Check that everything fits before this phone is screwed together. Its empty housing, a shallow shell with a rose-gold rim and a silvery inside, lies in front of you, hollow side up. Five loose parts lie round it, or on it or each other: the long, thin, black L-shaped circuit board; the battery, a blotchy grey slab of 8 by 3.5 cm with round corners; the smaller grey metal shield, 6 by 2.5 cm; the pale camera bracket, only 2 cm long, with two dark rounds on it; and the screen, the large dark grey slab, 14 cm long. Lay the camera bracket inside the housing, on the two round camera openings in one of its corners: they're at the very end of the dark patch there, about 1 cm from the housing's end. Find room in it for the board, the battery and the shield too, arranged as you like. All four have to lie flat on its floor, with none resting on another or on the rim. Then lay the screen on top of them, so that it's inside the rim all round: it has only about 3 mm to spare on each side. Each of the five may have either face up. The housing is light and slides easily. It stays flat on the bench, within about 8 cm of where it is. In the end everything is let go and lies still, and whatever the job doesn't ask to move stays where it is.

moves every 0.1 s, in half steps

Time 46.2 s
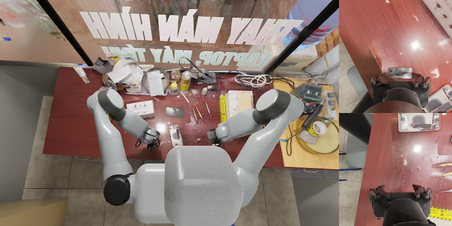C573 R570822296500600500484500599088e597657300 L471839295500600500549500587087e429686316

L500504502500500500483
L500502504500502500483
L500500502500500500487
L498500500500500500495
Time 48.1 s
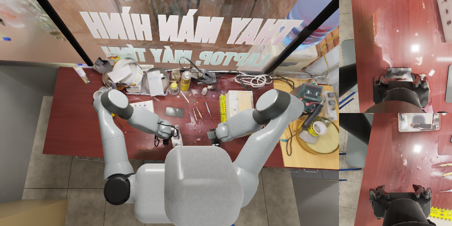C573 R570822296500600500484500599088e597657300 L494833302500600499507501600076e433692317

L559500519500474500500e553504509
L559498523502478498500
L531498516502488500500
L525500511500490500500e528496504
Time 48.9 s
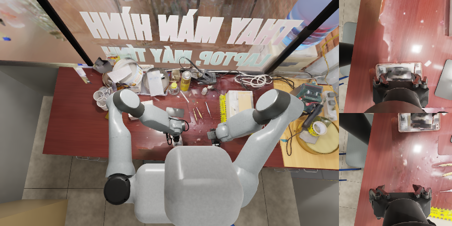C573 R570822296500600500484500599088e597657300 L508833307500600500486500599076e445693319

L516500505500494500500
L514498505500494500500e518496501
L516498507500494500500e520494501
L515498509502494500500
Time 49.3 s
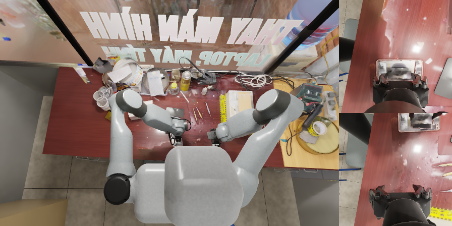C573 R570822296500600500484500599088e597657300 L511833308500600500481500598076e448694319

L509500510
L506500502
hold
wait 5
L486504497
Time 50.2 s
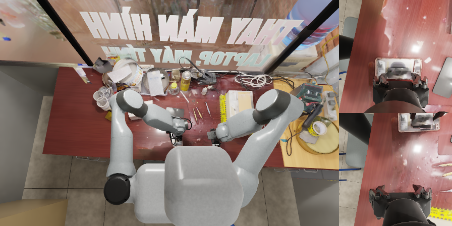C573 R570822296500600500484500599088e597657300 L511833308501600500480500598076e448694319

L470508494500504500500
L461510492
L469510492
L484510497
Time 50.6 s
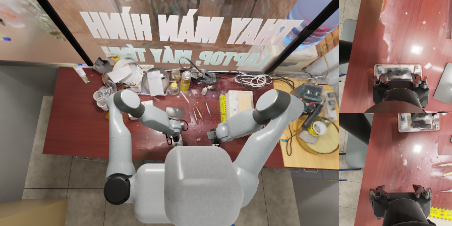C573 R570822296500600500484500599088e597657300 L506835307501600500482500598076e445694319

L492514496
L496514498
L496512500
L498510500
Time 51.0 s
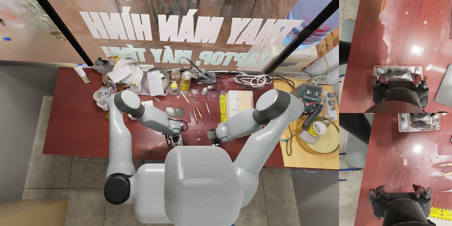C573 R570822296500600500484500599088e597657300 L506837307501600500482500598076e445696319

L498508498
L496504498500502500514
L496502500500502500505
hold
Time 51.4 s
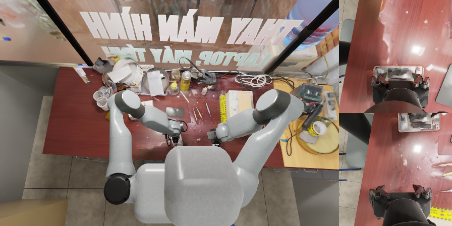C573 R570822296500600500484500599088e597657300 L506838307501600500482500598082e445696319

hold
hold
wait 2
L500494500
L500488500
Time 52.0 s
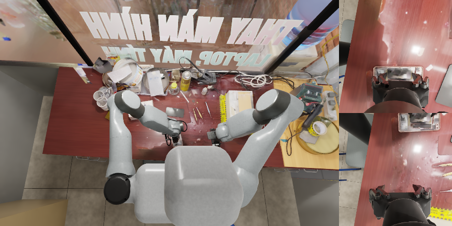C573 R570822296500600500484500599088e597657300 L505837307501600500483500598081e445695319

L500480498
L500476498
L512470501
L522466503
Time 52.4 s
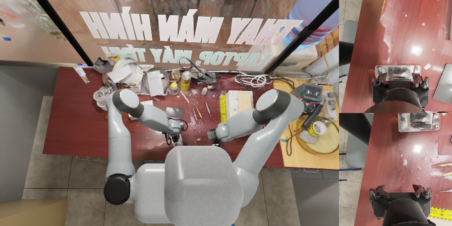C573 R570822296500600500484500599088e597657300 L506832307500600500482500598081e444692319

L518476503
L506492500
hold
hold
L503500520498508502500
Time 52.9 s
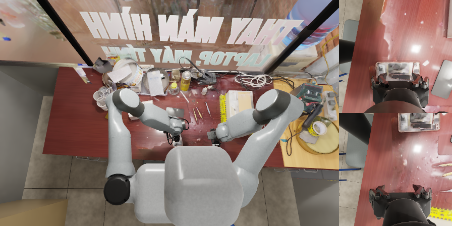C573 R570822296500600500484500599088e597657300 L508831308501600499484501599081e445690319

L504500542498514502500
L506498572504514500500
L505500578502514500500
L506500566502510500500
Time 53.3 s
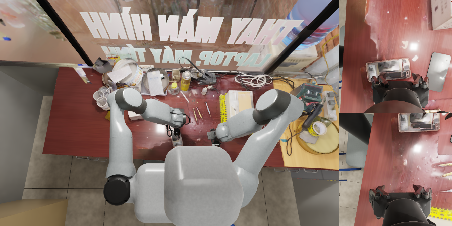C573 R570822296500600500484500599088e597657300 L509830319500600499495501600081e449688319

L506500570504508502500
L508502572502512500500
L508502568502510500500
L502502570502510502500
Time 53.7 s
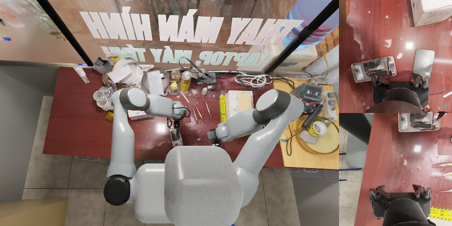C573 R570822296500600500484500599088e597657300 L510831331500600499503501600081e453687319

L508502566502512500500e508516502
L506502564502508500500e498522502
L506502534
L508502530500502498500
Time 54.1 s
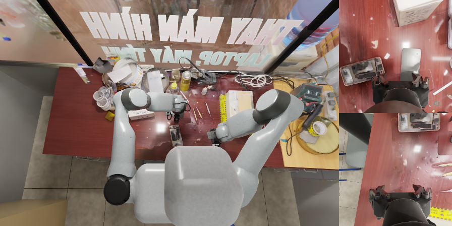C573 R570822296500600500484500599088e597657300 L511831341500600499508501600081e454689319

L508502528500506498500
L504502532e496520500
L503504524500504500500e492522500
L505502518
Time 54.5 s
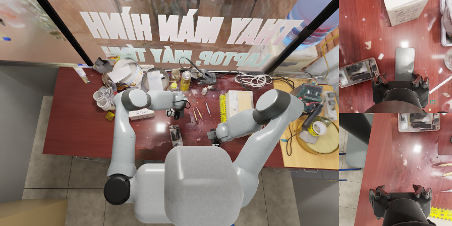C573 R570822296500600500484500599088e597657300 L511831346500600499512501599081e453692319

L505502518500502500500
L505500518
L503502514502504500500e492518500
L501502516e488520501
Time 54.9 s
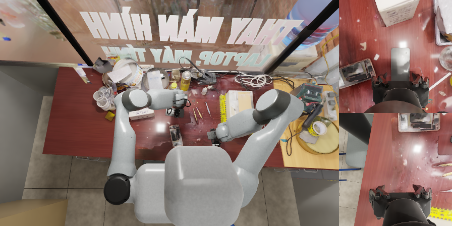C573 R570822296500600500484500599088e597657300 L512831349500600500515500599081e454693319

L504502506
L504500504
hold
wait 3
L490508503
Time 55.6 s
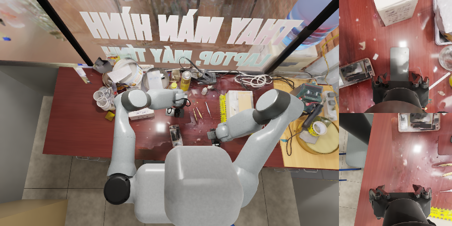C573 R570822296500600500484500599088e597657300 L512832350500600500514500599081e453695319

L480516503
L476522503
L480522503
L488520503e486524499
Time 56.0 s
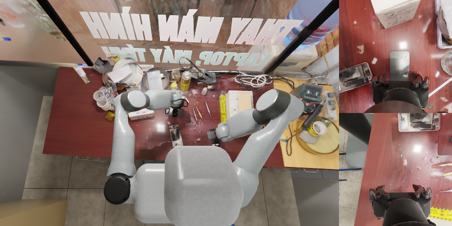C573 R570822296500600500484500599088e597657300 L508835351500600500515500599081e451697319

L494520502e488528499
L502516498498500498494
L502510498498500500494
L500504502500500500481
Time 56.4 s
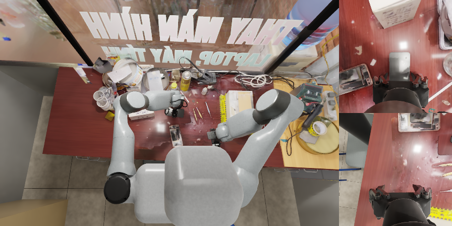C573 R570822296500600500484500599088e597657300 L508838351500600500514500599074e450701319

L500502500500500500484
L498500500500500500489
L498500500500500500495
L498500500500500500495
L498500500500500500495
L500496500500500500505
L500490500
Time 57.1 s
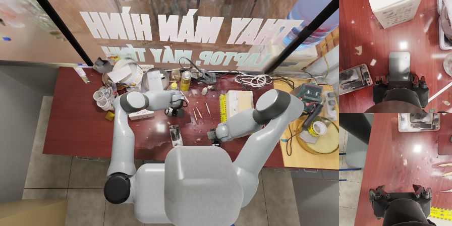C573 R570822296500600500484500599088e597657300 L508838351500600500515500599066e450700319

L500482500
L500476500
L503468486500484500500
L504464472500470500500
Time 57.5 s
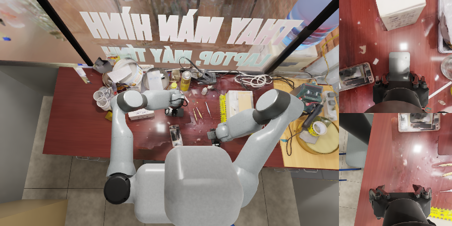C573 R570822296500600500484500599088e597657300 L507833349499600500506500600066e447698319

L507478453500466498500
L509492443500464498500
L506500436498464498500e496486500
L504498440498468498500
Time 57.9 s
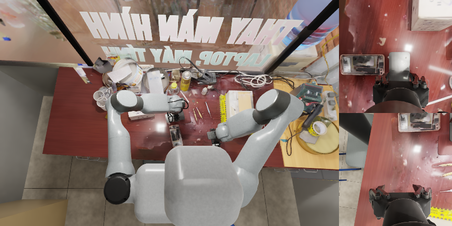C573 R570822296500600500484500599088e597657300 L508831339500600500478500598066e442697319

L499496452500468500500
L501498450498464500500e496494500
L505500450498466500500e506490502
L502498458500466500500
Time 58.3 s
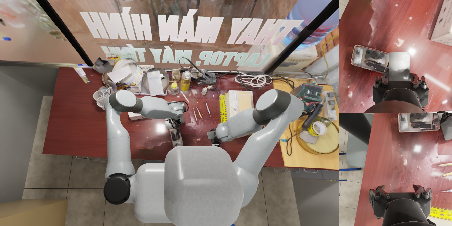C573 R570822296500600500484500599088e597657300 L508831331500600500453500588066e441696319

L500498460500466500500
L504498458498466498500e502496500
L506500460498466498500e506496502
L500498470500466502500
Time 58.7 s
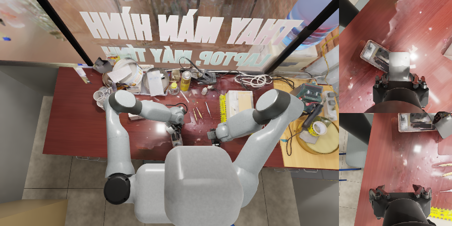C573 R570822296500600500484500599088e597657300 L508831324500600500431500573066e440697318

L500498470500464500500
L506498470500464498500
L504500472498464498500
L504500474498464498500
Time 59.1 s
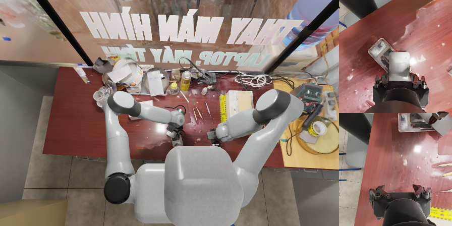C573 R570822296500600500484500599088e597657300 L508831319500600500414500551066e438700318

L503498478500464500500e482530493
L505498478500466500500e484530493
L509498477498464498500
L505498484498464498500
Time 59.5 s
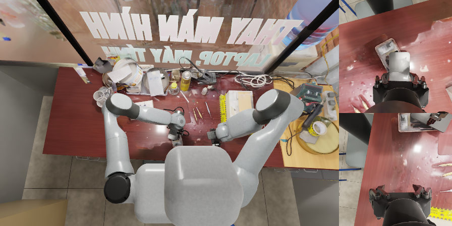C573 R570822296500600500484500599088e597657300 L508831316500600500404500527066e435705317

L505498488500464498500
L503500488500464498500
L505498488498464498500
L504498492498464500500e504502500
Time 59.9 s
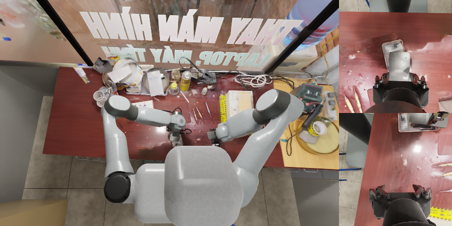C573 R570822296500600500484500599088e597657300 L508831314500600500400500500066e433708316

L506498496500464500500e508496502
L504498502502464500500
L502504502500480500500
L504510498
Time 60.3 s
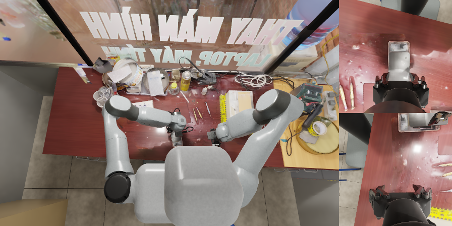C573 R570822296500600500484500599088e597657300 L508832314500600500402500481066e434709316

L502512500
L504510500e514488505
L502506500e512486505
L500500504
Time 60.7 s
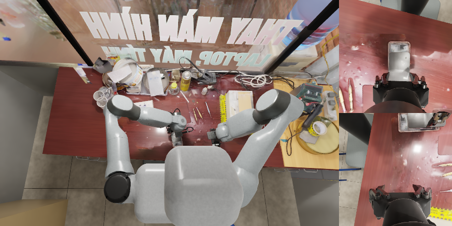C573 R570822296500600500484500599088e597657300 L508834313500600500402500481066e436708316

hold
L502498504
L502498504
hold
hold
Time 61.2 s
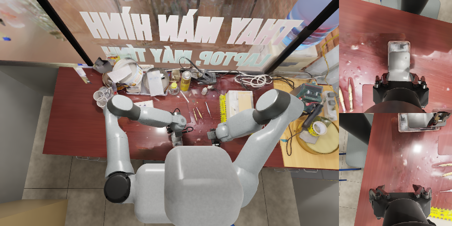C573 R570822296500600500484500599088e597657300 L508834314500600500402500481066e436708316

hold
L505500486500498498500
L508500471
L508502463
L506502468500500500500
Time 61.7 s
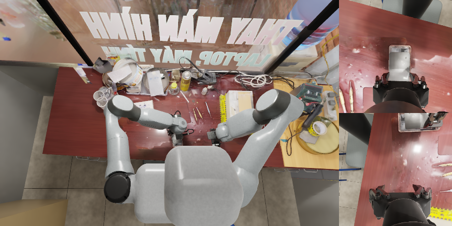C573 R570822296500600500484500599088e597657300 L509834310501600501402501479066e436709316

L503506482e514496503
L499510488e514496503
L496510498
L496510502
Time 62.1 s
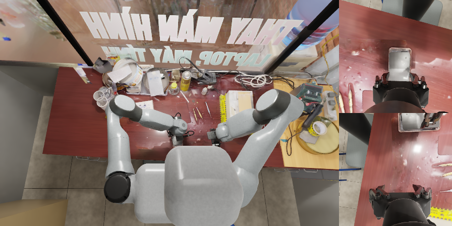C573 R570822296500600500484500599088e597657300 L510835308501600501402501479066e438709317

L500510498
L500508496
L498506498
L498506500
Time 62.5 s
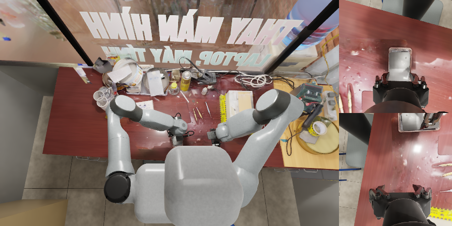C573 R570822296500600500484500599088e597657300 L510836308501600501402501479066e439709317

L498504498500500500514
L498502496e506494502
L500502496e506494502
L498500498498502502494
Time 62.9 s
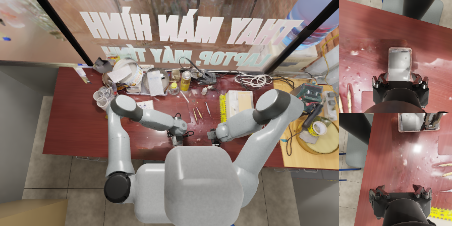C573 R570822296500600500484500599088e597657300 L510836308501600501402501479077e439709317

L498500498498500500492
L502500500500500500493
hold
hold
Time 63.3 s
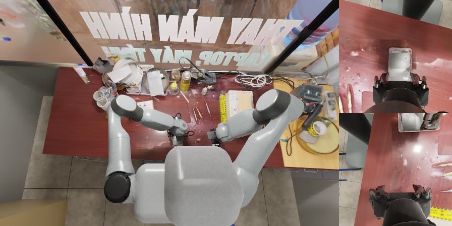C573 R570822296500600500484500599088e597657300 L510836308500600500402501480070e439709317

hold
hold
L498494500
L500488500
L500482500
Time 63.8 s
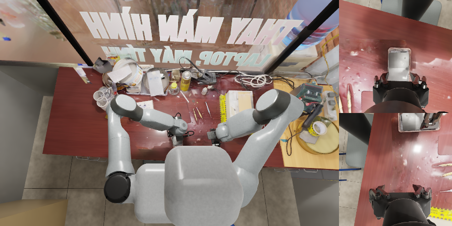C573 R570822296500600500484500599088e597657300 L509835308500600500402500480070e439708317

L502476500
L501468510500500498518
L499462520500500498518
L496460532500498500513
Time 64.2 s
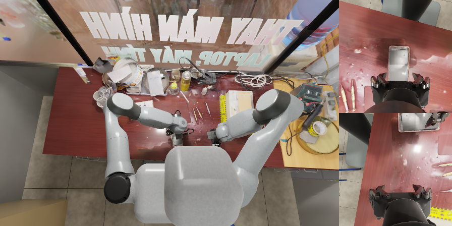C573 R570822296500600500484500599088e597657300 L509829310500600500402500479086e437703317

L496460534
L494460540
L493460545
L493460549
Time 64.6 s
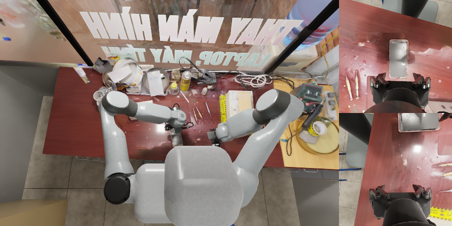C573 R570822296500600500484500599088e597657300 L507821318500600499402500479087e434697317

L493460550
L498476534
L501490514
Le494508498
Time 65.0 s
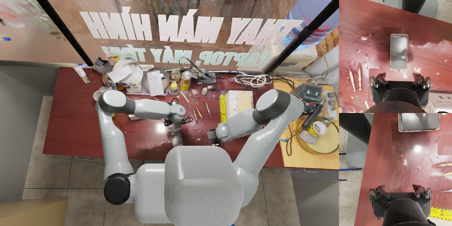C573 R570822296500600500484500599088e597657300 L506817323500600500402500479087e432694317

Le494508498
hold
hold
hold
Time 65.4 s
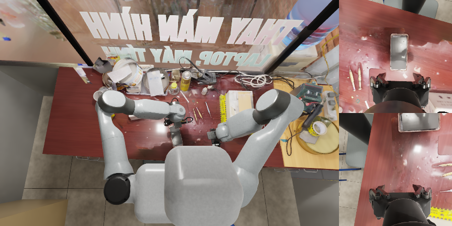C573 R570822296500600500484500599088e597657300 L506817323500600500402500479087e431695317

hold
hold
hold
hold
